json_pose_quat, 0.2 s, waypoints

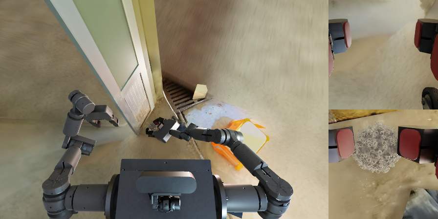R 508 111 31, 43 53 -73, 78 -62 0, 34. L 436 407 273, 4 -3 -100, -1 -100 3, 106. Camera 42 0 1432, 40 1 -92, 0 -100 -1
{"right": {"position": [0.508, 0.111, 0.031], "rotation": [0.156, -0.839, -0.404, -0.330], "gripper": 0.034}, "left": {"position": [0.436, 0.407, 0.273], "rotation": [0.013, 1.000, -0.003, 0.020], "gripper": 0.106}}

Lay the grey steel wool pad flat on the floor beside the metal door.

{"right": {"position": [0.508, 0.111, 0.033], "gripper": 0.078}, "left": {"rotation": [0.013, 1.000, -0.003, 0.019]}}
